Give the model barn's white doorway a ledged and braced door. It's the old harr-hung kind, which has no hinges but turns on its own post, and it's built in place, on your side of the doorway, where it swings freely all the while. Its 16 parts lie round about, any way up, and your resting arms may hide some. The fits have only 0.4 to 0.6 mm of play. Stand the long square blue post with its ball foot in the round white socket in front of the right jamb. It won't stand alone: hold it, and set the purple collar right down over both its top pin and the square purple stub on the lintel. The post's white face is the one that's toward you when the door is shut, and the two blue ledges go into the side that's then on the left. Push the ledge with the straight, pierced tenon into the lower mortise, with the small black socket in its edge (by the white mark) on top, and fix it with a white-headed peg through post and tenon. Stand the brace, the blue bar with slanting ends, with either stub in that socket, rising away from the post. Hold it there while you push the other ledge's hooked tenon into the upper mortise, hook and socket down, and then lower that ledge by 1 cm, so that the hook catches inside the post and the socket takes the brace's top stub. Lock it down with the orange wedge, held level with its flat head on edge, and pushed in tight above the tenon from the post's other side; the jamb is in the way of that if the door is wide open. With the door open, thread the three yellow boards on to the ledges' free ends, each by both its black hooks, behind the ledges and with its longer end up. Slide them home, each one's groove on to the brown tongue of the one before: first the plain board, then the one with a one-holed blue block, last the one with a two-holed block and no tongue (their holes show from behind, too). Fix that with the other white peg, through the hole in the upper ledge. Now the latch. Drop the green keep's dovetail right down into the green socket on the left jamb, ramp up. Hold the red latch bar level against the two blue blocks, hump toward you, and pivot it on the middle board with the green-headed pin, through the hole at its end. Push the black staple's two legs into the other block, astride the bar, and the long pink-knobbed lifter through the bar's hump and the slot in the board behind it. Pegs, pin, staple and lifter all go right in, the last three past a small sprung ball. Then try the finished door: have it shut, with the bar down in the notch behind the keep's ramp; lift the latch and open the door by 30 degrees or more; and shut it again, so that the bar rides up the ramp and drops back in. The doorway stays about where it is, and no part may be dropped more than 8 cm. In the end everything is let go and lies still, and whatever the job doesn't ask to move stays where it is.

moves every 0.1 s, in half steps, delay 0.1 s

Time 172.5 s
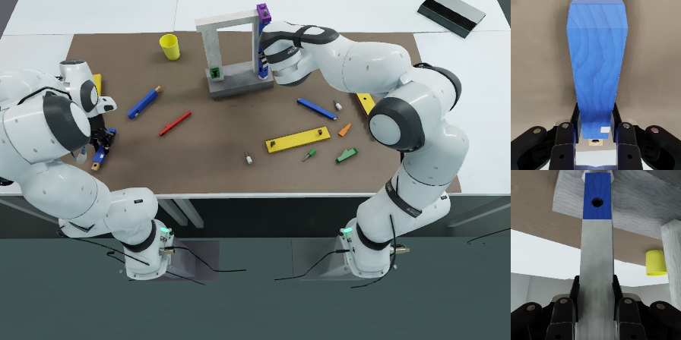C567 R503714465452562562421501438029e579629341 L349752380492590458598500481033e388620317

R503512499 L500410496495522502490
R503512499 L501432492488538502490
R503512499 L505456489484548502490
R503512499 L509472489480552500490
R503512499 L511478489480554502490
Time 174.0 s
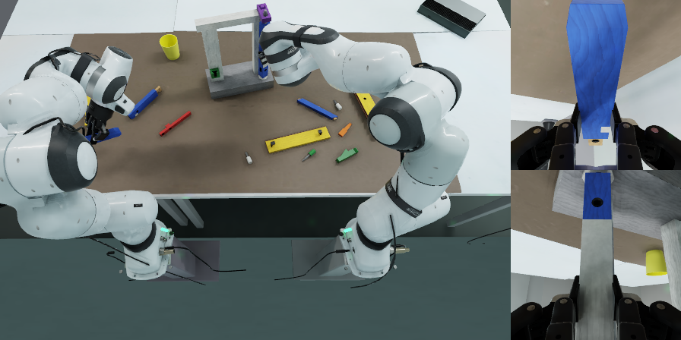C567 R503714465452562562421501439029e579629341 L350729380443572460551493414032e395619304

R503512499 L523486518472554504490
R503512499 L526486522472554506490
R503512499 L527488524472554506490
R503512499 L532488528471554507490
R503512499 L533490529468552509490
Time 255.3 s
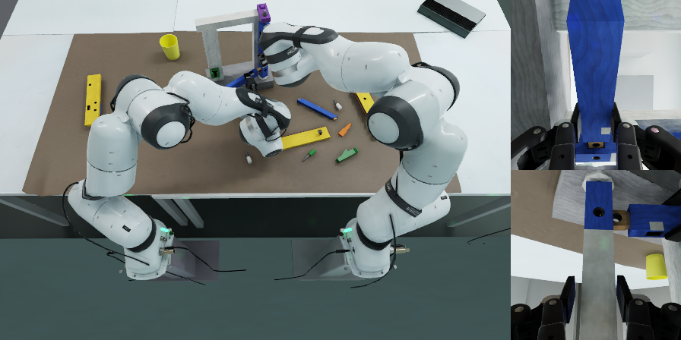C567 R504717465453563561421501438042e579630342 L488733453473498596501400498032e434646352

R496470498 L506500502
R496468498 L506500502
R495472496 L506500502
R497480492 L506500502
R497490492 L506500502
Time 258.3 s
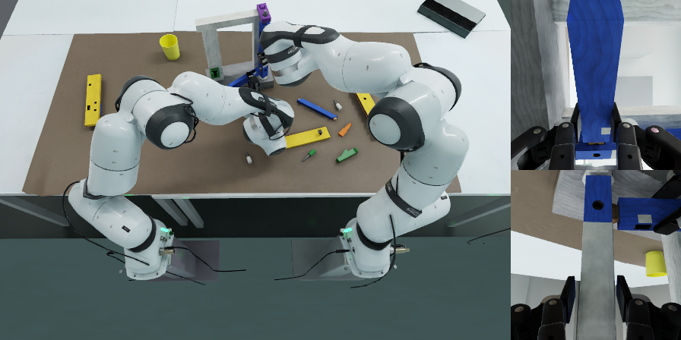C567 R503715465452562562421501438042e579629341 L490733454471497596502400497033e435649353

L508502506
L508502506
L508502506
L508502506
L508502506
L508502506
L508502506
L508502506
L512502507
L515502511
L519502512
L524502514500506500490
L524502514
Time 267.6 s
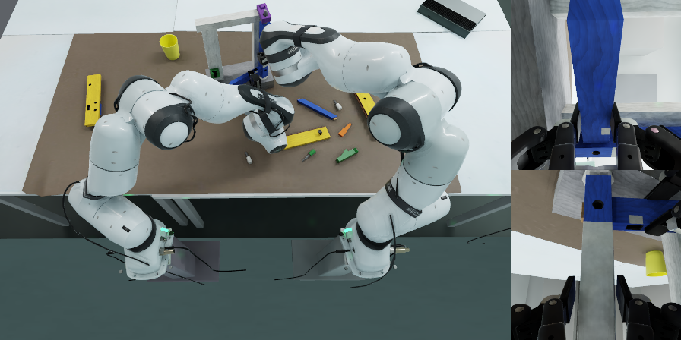C567 R503714465452562562421501438042e579628340 L492733456473500596502400500033e435648352

L508498497
L508498497
L508498497
L508498497
L508498497
L508498497
L508498497
L508498497
R511482483 L507502499500502500490
R525466465 L507504503504502500490
R539450449 L507504503
R550444432 L508504501
R541460437 L508504501
R532482448 L508504501
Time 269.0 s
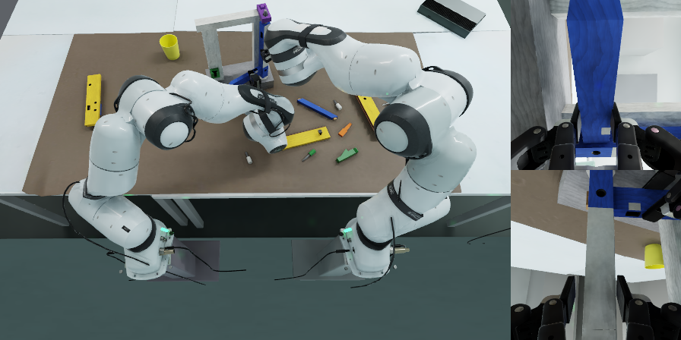C567 R507706461452560563421502438042e581625334 L491733456473500596502400500033e435648352

R547514455493504495500 L508504501
R564540460490506494500 L508504501
R583554461488508493500 L508504501
R573546465489508495500 L508504501
R576540462488508497500 L508504501
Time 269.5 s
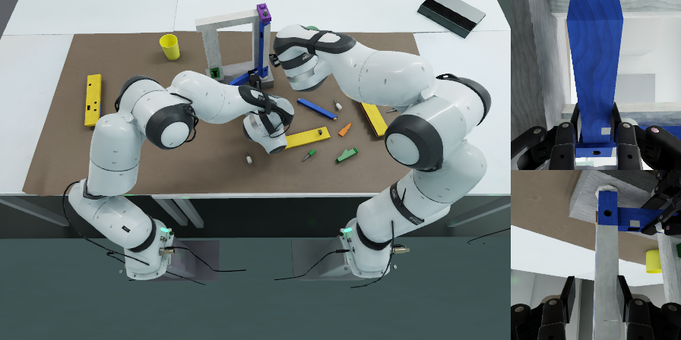C567 R517709456455564563420502440042e584622327 L491733456473498596502400498033e435648353

R580536458488508497500 L508504501
R588538454488508497500 L508504501
R576532458490508498500 L508504501
R577532456490508498500 L508504501
R579534455491508496500 L508504501
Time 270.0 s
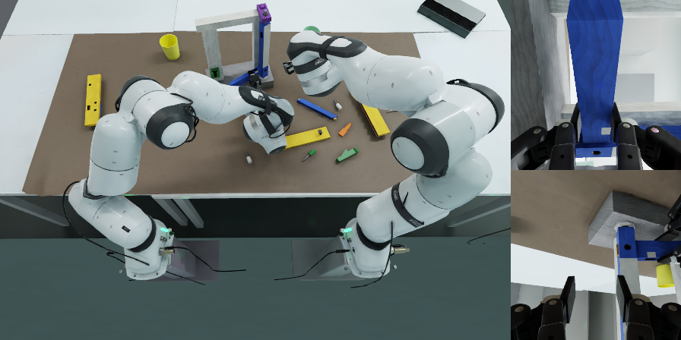C567 R530715452459568561417501444042e586621323 L491733456473498596502400498033e435649353

R587540452489508495500 L508504501
R574534457491506496500 L508504501
R576534458491506496500 L508504501
R579534457491506496500 L508502501
R588538454490506494500 L508504501
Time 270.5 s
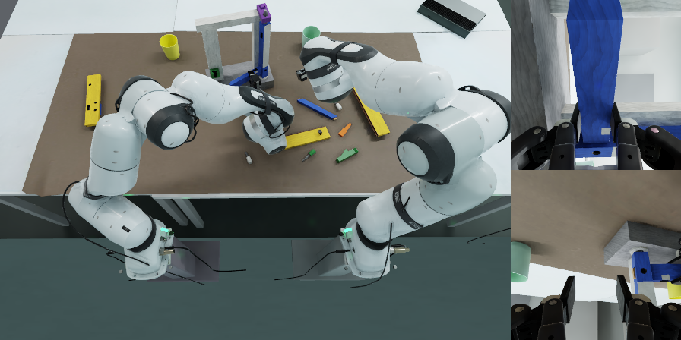C567 R543721447463571560415500448042e589620319 L491733456473498596502400498033e435649353

R573532459492504494500 L508502501
R576534458492504494500 L508502501
R579536457492504492500 L508504501
R586542454490504492500 L508504501
R573534461492504492500 L508504501
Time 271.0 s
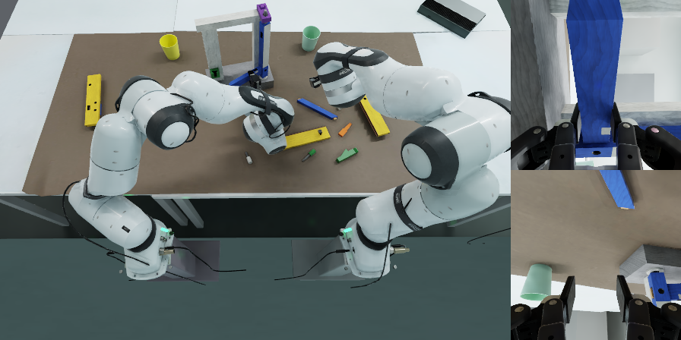C567 R555727443467574558412499452042e590619316 L491733456473498596502400498033e435649353

R573536459492504492500 L508504501
R575540460492504492500 L508504501
R580544458490504492500 L508504501
R568538461492502494500 L508504501
R561536463492502494500 L508504501
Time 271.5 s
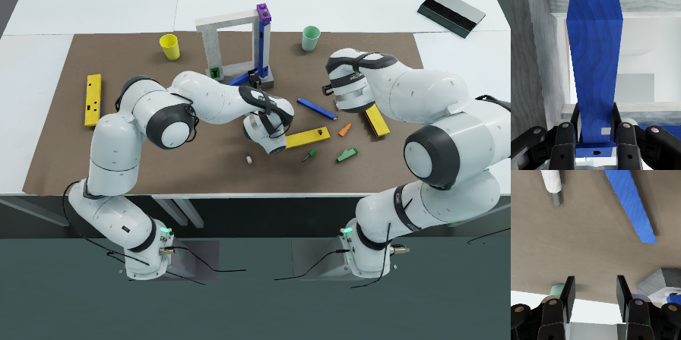C567 R569734438473578556410499457042e592619315 L491733456473498596502400498033e435649353

R553530466493500495500 L508502501
R548528468493500495500 L508502501
R542524472495500496500 L508502501
R537522474495500496500 L508504501
R530518475 L508502501
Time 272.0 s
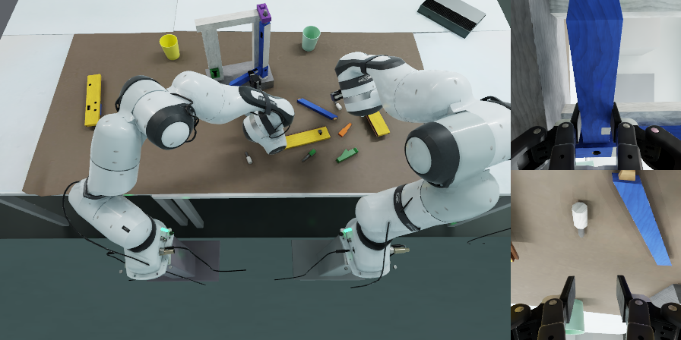C567 R577739435475580554409500458042e593619315 L491733456473498596502400498033e435649353

R525518476 L508502501
R524516478497500497500 L508502501
R524516480 L508502501
R524516480496502498500 L508502501
R521516481 L508502501
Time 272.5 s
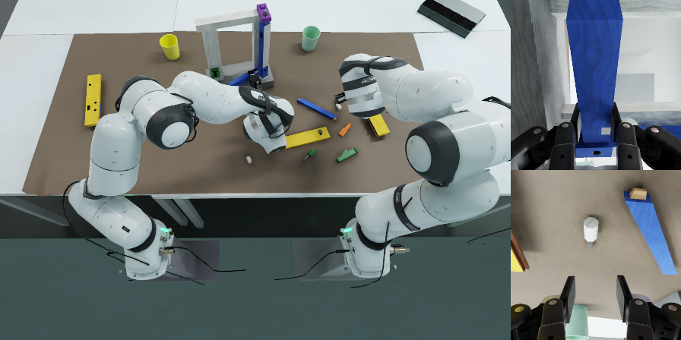C567 R580741434476581553409500458042e593619315 L491733456473498596502400498033e435649353

R516514483 L508502501
R511510485 L508502501
R508510486 L508502501
R508508486 L508502501
R507508488 L508502501
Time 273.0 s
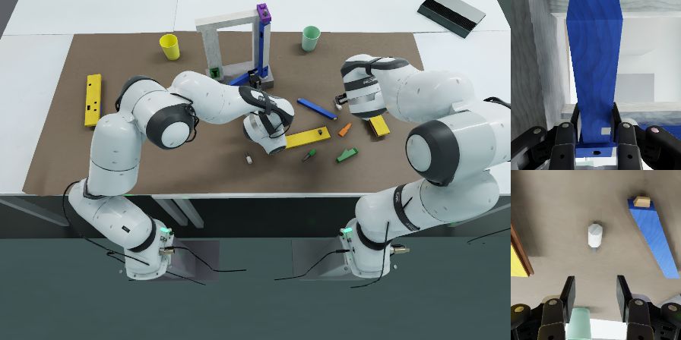C567 R582742433476581553409500459042e593619315 L491733456473498596502400498033e435649353

R504504491 L508502501
R500500494 L508502501
R497496497 L508502501
R496496498 L508502501
R498496499 L508502501
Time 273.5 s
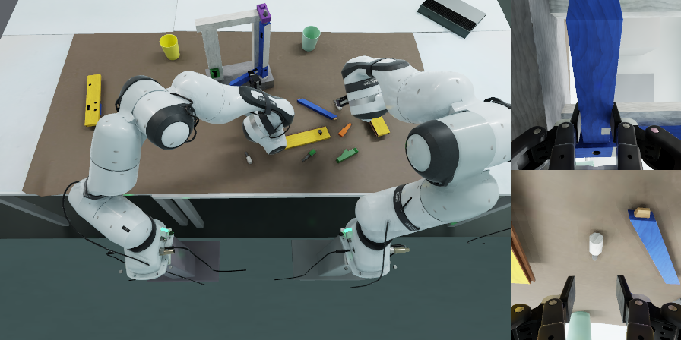C567 R582743432476582552409500459042e593619315 L491733456473498596502400498033e435649353

L508502501
L508502501
L508502501
L508502501
L508502501
L508502501
R502522501 L508502501
R501540503 L508502501
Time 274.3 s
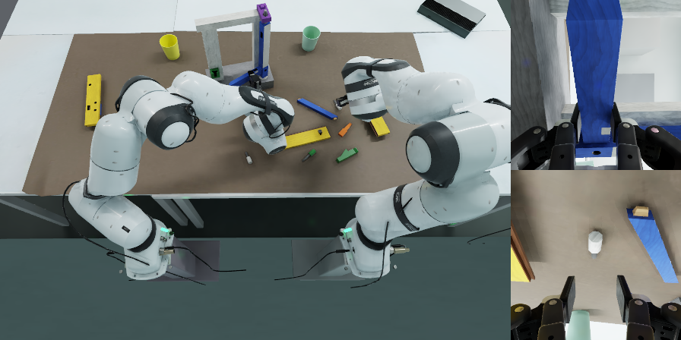C567 R582742432476582553409500459042e593619315 L491733456473498596502400498033e435649353

R501552503 L508502501
R499560508 L508502501
R498560514 L508502501
R497552523 L508502501
R497546527 L508502501
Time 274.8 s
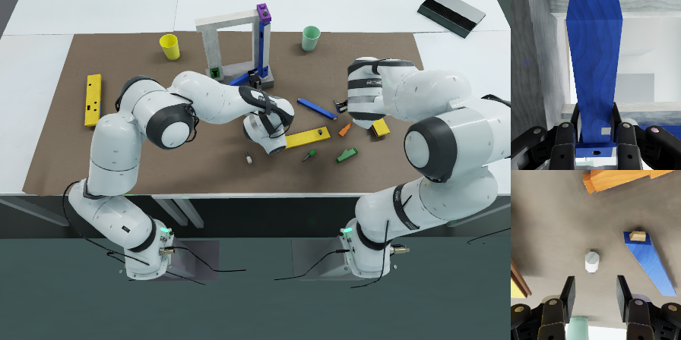C567 R582748429476581553409500458042e593619317 L491733456473498596502400498033e435649353

R499540528 L508502501
R500538526 L508502501
R503538525 L508502501
R503538525 L508502501
R503532523 L508502501
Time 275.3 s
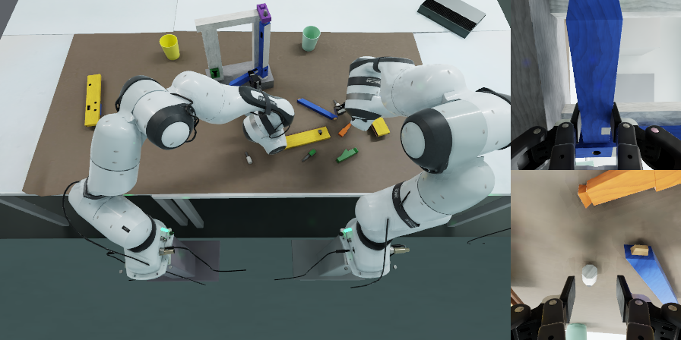C567 R582753429476581553409500458042e593620322 L491733456473498596502400498033e435649353

R503528523 L508502501
R503522523 L508502501
R502520522 L508502501
R502518522 L508502501
R502518522 L508502501
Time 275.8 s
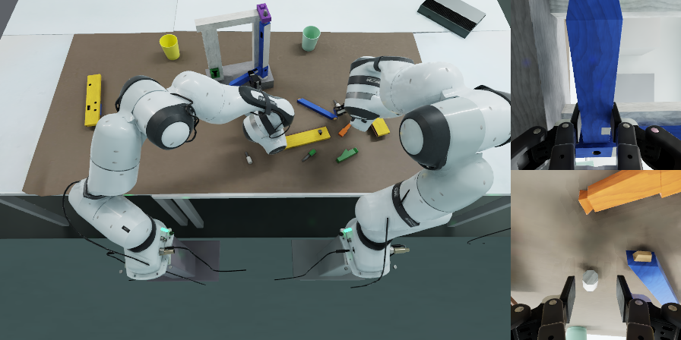C567 R582754429476581553409500458042e593621324 L491733456473498596502400498033e435649353

R503520519 L508502501
R503518514 L508502501
R503514508 L508502501
R501506503 L508502501
L508502501
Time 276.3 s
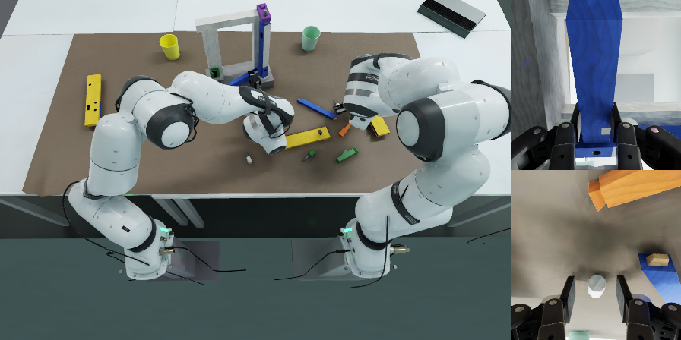C567 R582757433476582552409500459042e593622329 L491733456473498596502400498033e435649353

R498494495 L508502501
R499494493 L508502501
R499494493 L508502501
R499494493 L508502501
R499494493 L508502501
R499494493 L508502501
R499494493 L508502501
R499494493 L508502501
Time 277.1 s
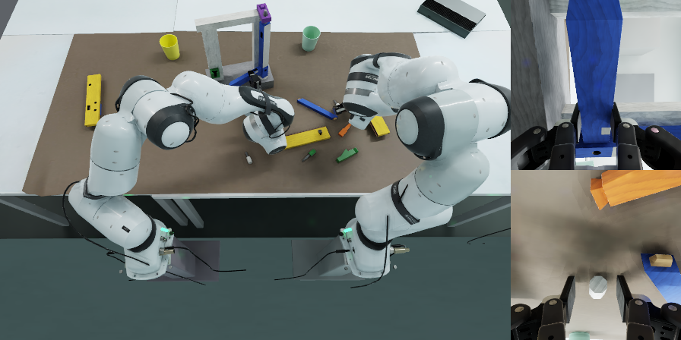C567 R582757433476582552409500459042e593622329 L491733456473498596502400498033e435649353

R500494494 L508502501
R500494494 L508502501
R500496494 L508502501
R500496496 L508502501
L508502501
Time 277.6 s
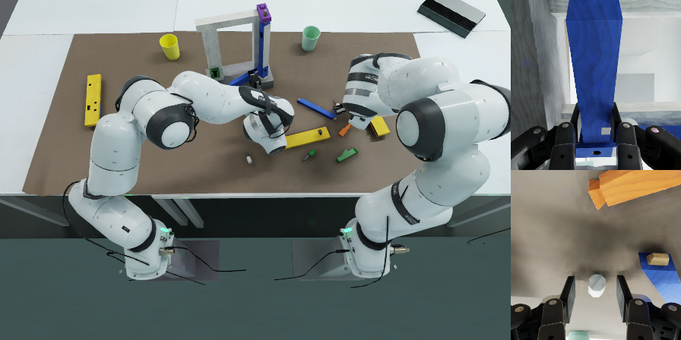C567 R582756432477582552409500459042e593622329 L491733456473498596502400498033e435649353

L508502501
L508502501
L508502501
L508502501
R499502502498500499460 L508502501
R499502502498500499460 L508502501
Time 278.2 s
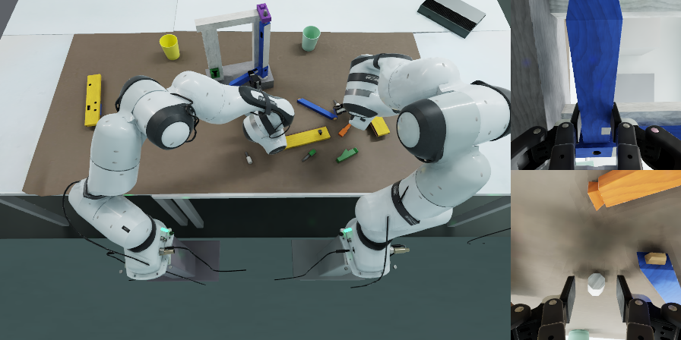C567 R582756432477582553409501459040e593622328 L491733456473498596502400498033e435649353

R499502502498500499460 L508502501
R499502502498500499475 L508502501
R499502502498500499485 L508502501
R501502503498500499485 L508502501
R502502501498500499485 L508502501
